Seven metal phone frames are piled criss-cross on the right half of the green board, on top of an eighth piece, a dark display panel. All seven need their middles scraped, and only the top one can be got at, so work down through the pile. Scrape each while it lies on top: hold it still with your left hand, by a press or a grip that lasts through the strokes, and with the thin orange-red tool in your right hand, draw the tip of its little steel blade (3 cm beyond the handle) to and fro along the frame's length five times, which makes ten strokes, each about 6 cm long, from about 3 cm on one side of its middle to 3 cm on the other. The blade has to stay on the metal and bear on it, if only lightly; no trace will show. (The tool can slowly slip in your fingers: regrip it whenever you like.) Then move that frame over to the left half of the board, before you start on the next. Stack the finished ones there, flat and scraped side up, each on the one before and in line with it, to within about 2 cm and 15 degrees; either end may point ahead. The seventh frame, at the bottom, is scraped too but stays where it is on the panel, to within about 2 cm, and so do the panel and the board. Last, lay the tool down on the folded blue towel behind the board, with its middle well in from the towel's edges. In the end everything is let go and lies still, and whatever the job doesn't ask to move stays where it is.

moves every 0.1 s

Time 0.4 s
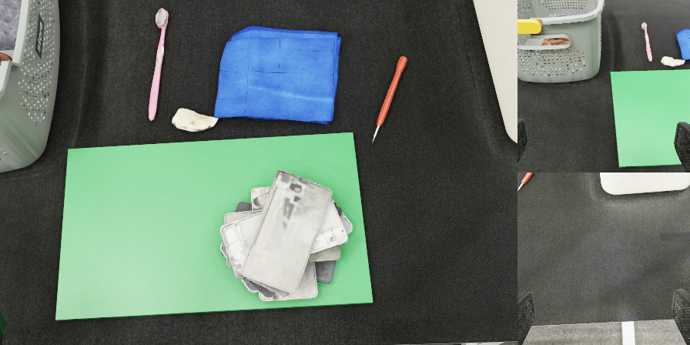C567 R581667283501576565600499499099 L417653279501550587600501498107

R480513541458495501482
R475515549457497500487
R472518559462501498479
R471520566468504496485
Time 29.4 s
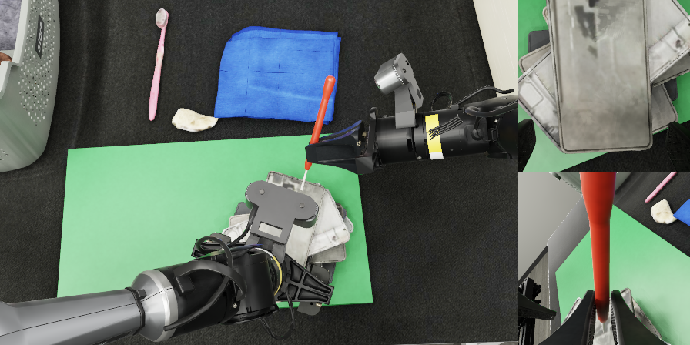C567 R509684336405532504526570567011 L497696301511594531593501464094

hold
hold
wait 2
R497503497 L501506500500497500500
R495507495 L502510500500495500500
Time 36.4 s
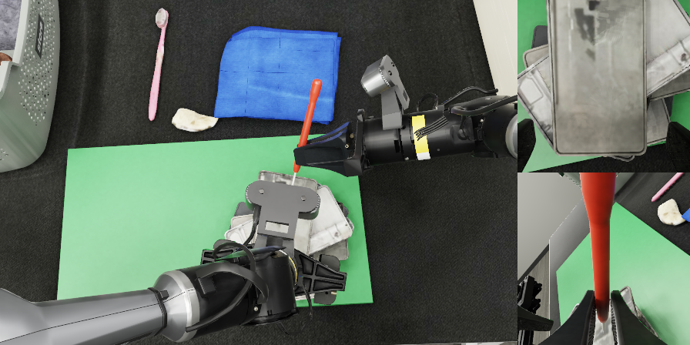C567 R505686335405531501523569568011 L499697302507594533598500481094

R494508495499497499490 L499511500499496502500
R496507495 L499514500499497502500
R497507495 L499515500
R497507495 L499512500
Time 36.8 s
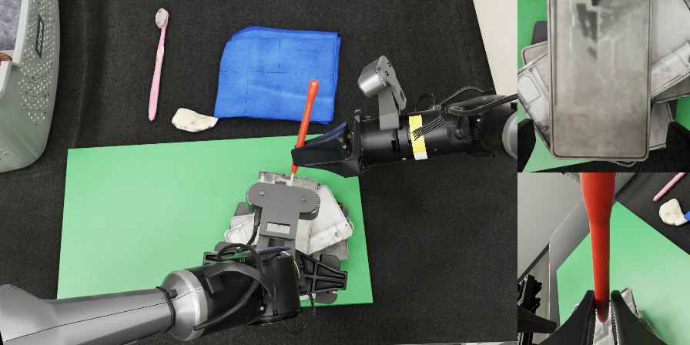C567 R505686335405531501523569569011 L499699302505594533599501484094

R497507495 L499509500
R497507495 L499508500
R498506496 L499508500
R499504498 L499508500
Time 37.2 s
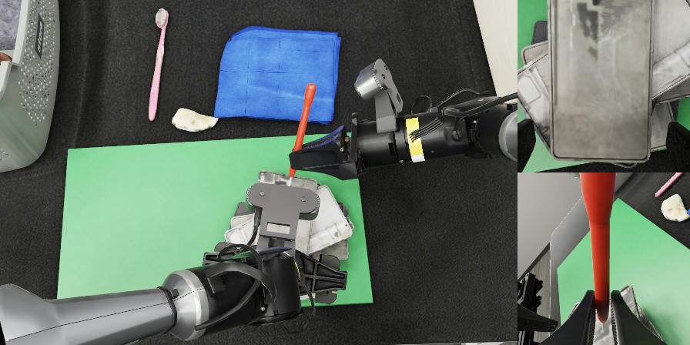C567 R504687334405531500522569568011 L499699302504594533599501484094

R500502499 L499508500
L499506500
L500504500
L500502500
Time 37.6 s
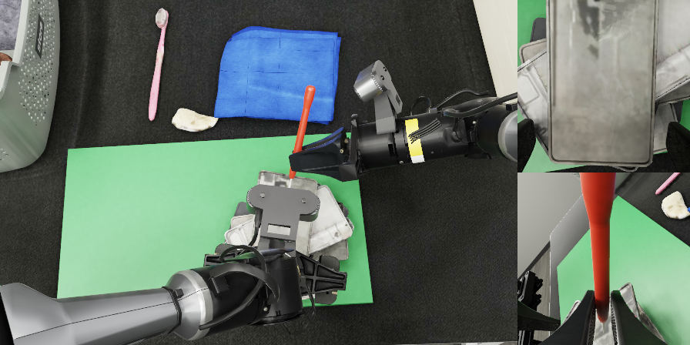C567 R504688334405531499522570568011 L499701302503594533599502485094

hold
hold
hold
R500506499 L499501500500499500466
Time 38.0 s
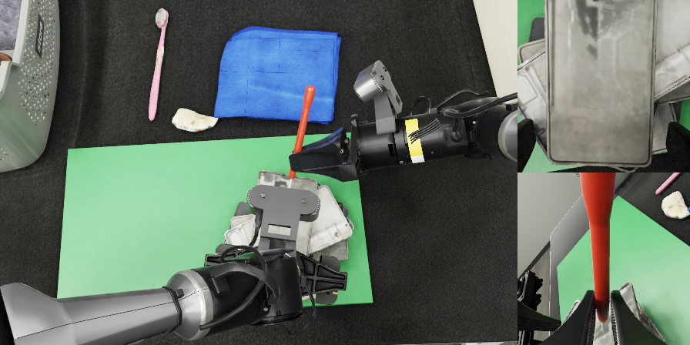C567 R504688334405531499522570568011 L499701302504594533599502485088

R500511498 L499501500500499500466
R500510498 L499500500500500500480
R500507499 L499500500500500500486
R500503499 L499500500500500500486
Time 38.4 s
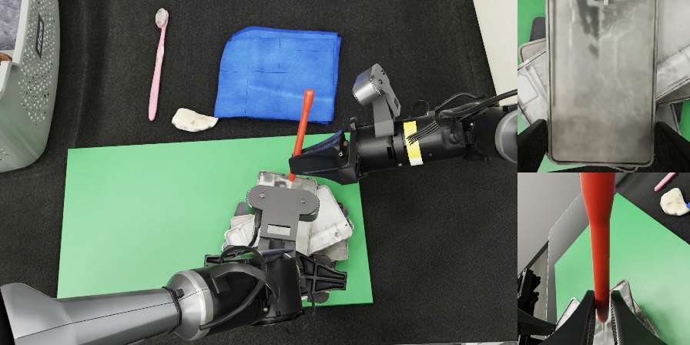C567 R504690334405531498522569569011 L499701302504594533599501485076

R500503499 L499500500500500500486
R500503499 L500500500
R500503499
R500503498
R501503498
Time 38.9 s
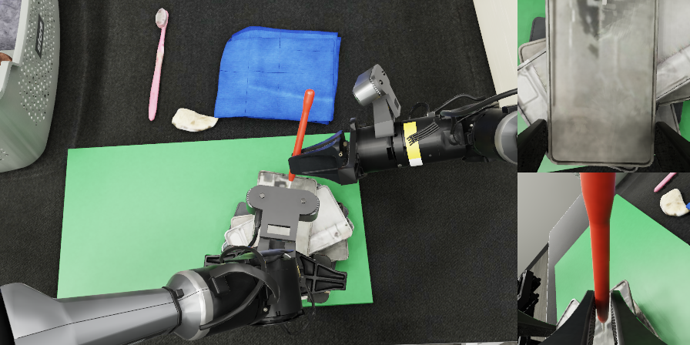C567 R504690334405531499522569569011 L499701302504594533599501485076

R501503499
R500502499
R500502499
R500502499
R500502499
R501502499
R501502499
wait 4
R498502485
R496503470
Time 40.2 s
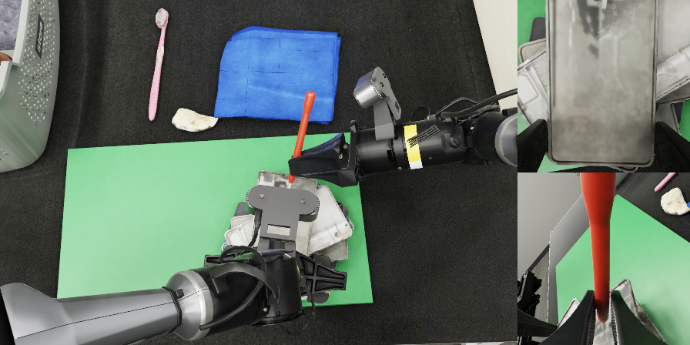C567 R504690332405530499522570568011 L499701302504594533599501485076

R495502469
R494501466
R494501465
R495502471
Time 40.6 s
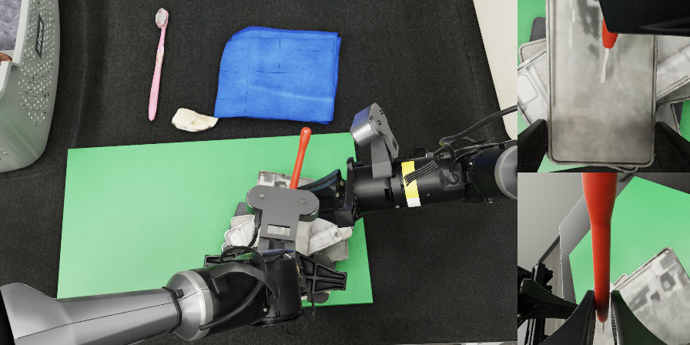C567 R502690321404529498521571567011 L499701302504594533599501485076

R499501499
R504500526
R505500532
R507499542
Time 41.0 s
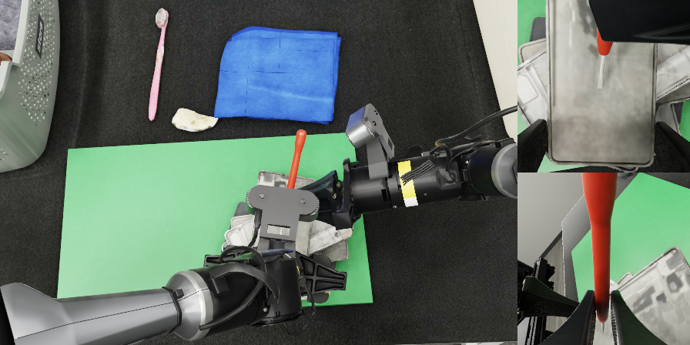C567 R501690321405530496519571568011 L499701302504594533599501485076

R509499548502503499490
R509499544502503499490
R506500516501503499490
R501501488
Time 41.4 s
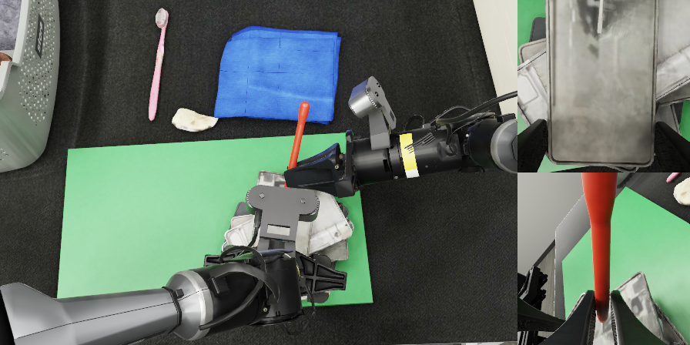C567 R502690329404529497520571568011 L499701302504594533599501485076

R499501481
R497501473502501499490
R495501467503500498490
R495501470503500498490
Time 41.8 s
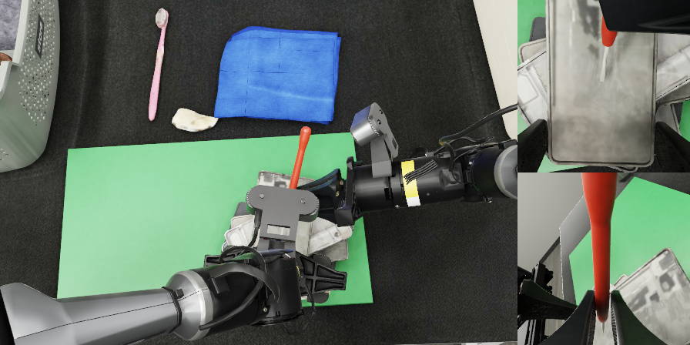C567 R502690319404529498520571567011 L499701302504594533599501485076

R500501498502500498490
R504500525
R505500532
R508499542502502499490
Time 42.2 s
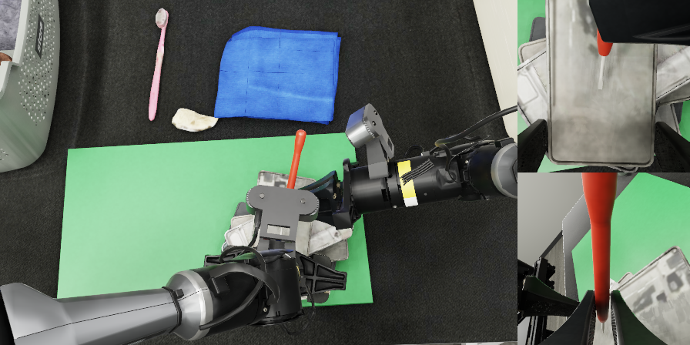C567 R501690320405530495519571568011 L499701302504594533599501485076

R510499549502503499490
R509499544502503499490
R505500516502503499490
R501501488502503499490
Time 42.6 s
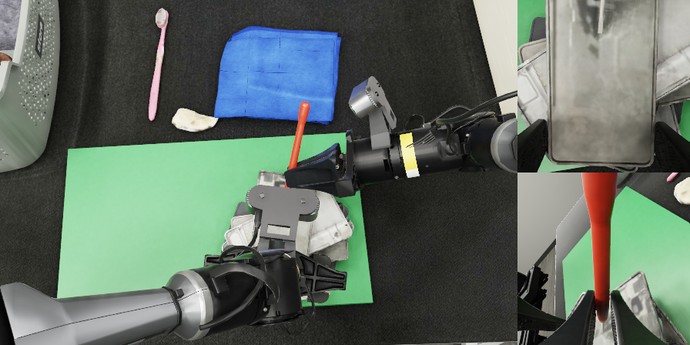C567 R502690329404529497520571568011 L499701302504594533599501485076

R499501481502502499490
R497500473502502498490
R494501466
R495501470
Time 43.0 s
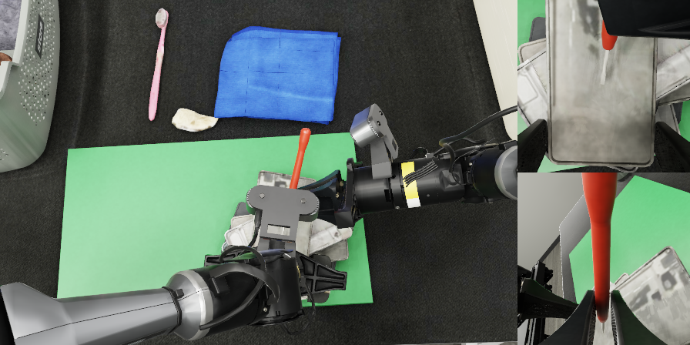C567 R502690319404530498521571567011 L499701302504594533599501485076

R500501499
R504499527
R505499533
R508499543
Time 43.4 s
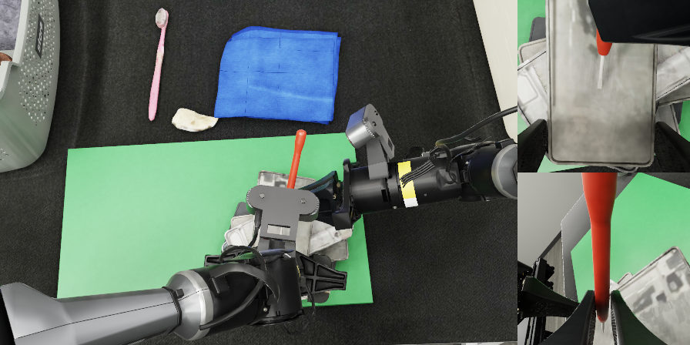C567 R501690320405530496519571568011 L499701302504594533599501485076

R510499548502502499490
R509499544502502499490
R505500515
R501501488
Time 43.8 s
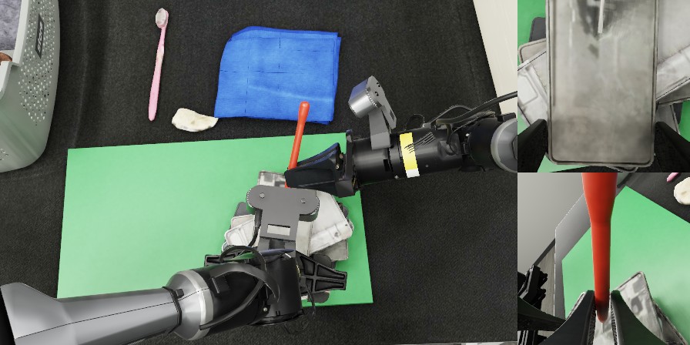C567 R502690329405530497520571568011 L499701302504594533599501485076

R499501481
R497501473
R494501466
R495501470
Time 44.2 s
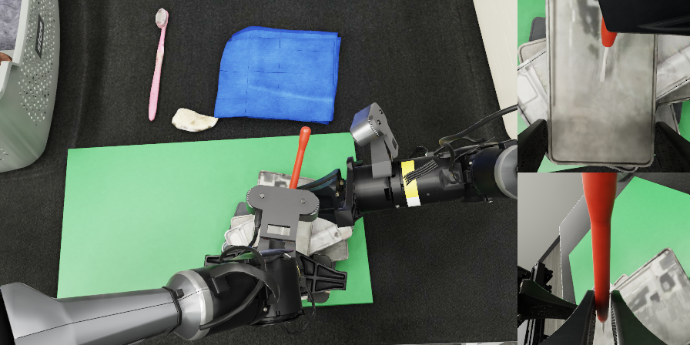C567 R502690321404529498521571567011 L499701302504594533599501485076

R499501498
R504500526
R505499533
R508499542501502499490
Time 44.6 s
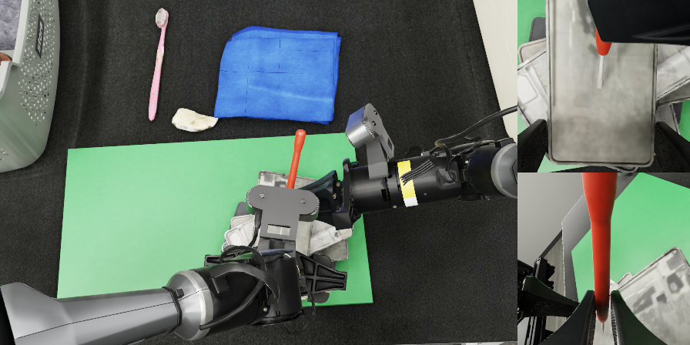C567 R501690321405530495519571568011 L499701302504594533599501485076

R510499548501503499490
R509499544502503499490
R505499516502503499490
R501501488502502499490
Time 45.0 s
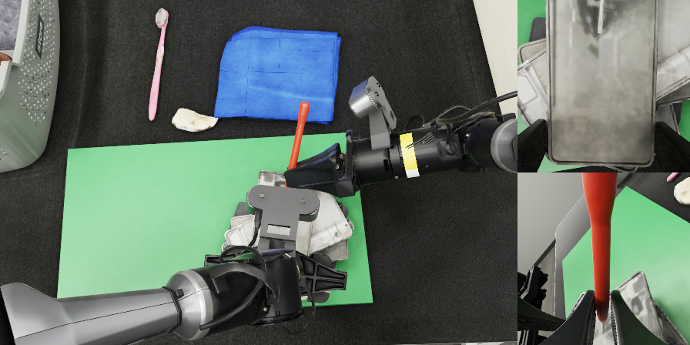C567 R502690329405530496519571568011 L499701302504594533599501485076

R499501481502502499490
R497501473
R494501466
R495501470
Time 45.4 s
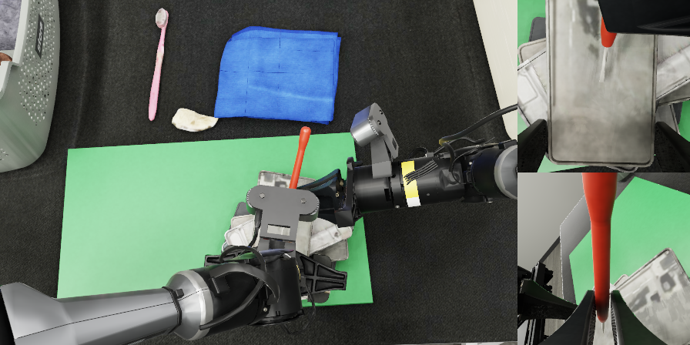C567 R502690319404529498520571567011 L499701302504594533599501485076

R499501497
R503500521
R505499532
R505500529502502498490
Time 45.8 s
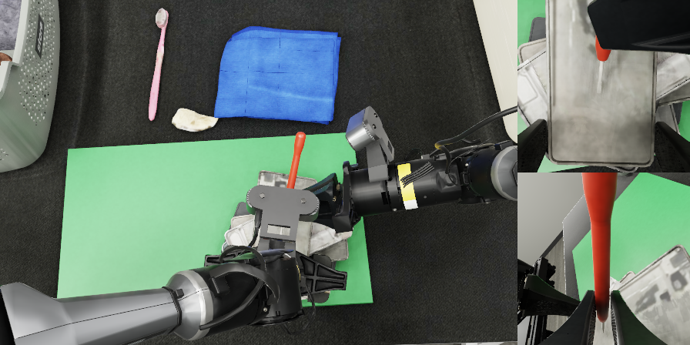C567 R501690320405529496519571568011 L499701302504594533599501485076

R507500529501503498490
R506500528501503499490
R506500528502503499490
R506499526502503499490
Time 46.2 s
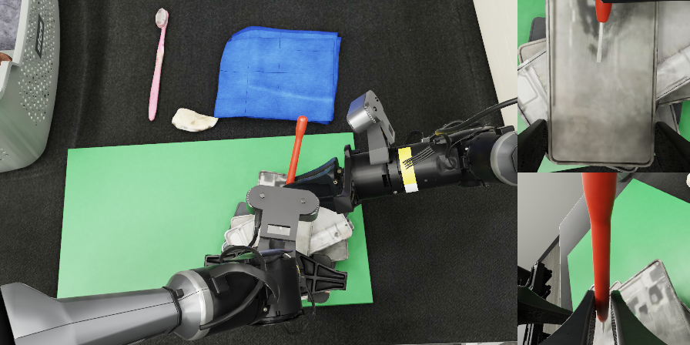C567 R502690325405529496519571568011 L499701302504594533599501485076

R506500523502503499490
R506500522502503499490
R506500522502503499490
R506499522502503498490
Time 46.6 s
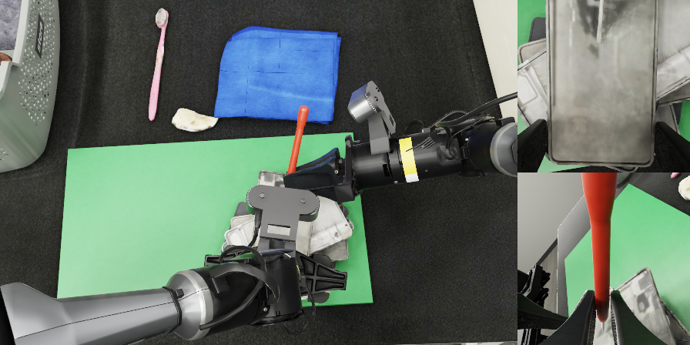C567 R502690328404529496519571567011 L499701302504594533599501485076

R506499521502503498490
R505500518502503498490
R505500515502503499490
R505500513502503499490
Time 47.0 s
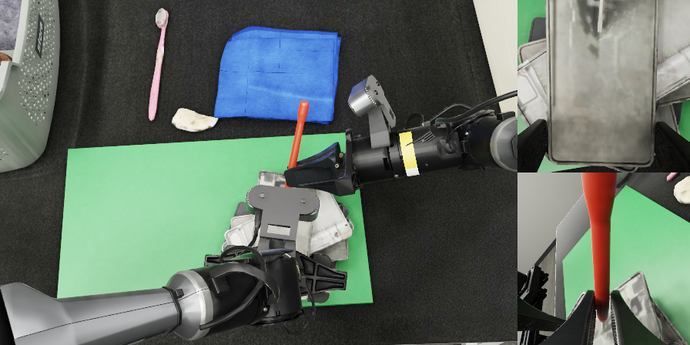C567 R502690330405530496519571567011 L499701302504594533599501485076

R504500513502503499490
R504500513502503499490
R505500513503503499490
R504500511502502499490
R503500508
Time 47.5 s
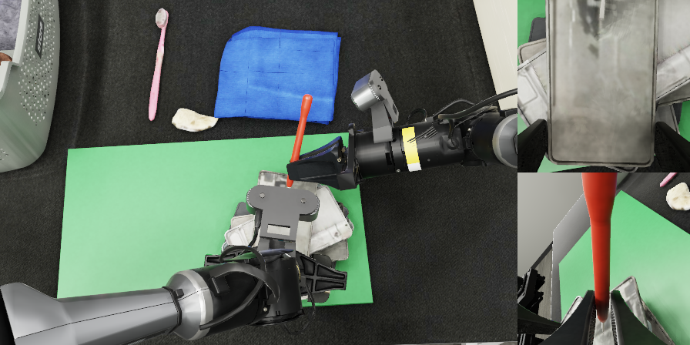C567 R503690332405530498520570568011 L499701302504594533599501485076

R501500504
hold
hold
hold
R500491502
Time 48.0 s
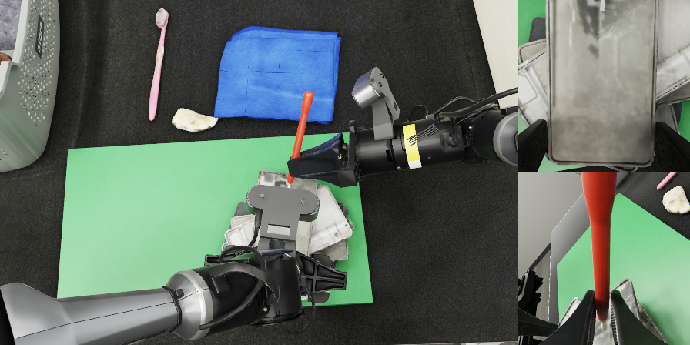C567 R503690333405530498521570568011 L499701302504594533599501485076

R500482504
R501477510 L495492500
R502473515 L491483501
R501473513 L477484504500504500490
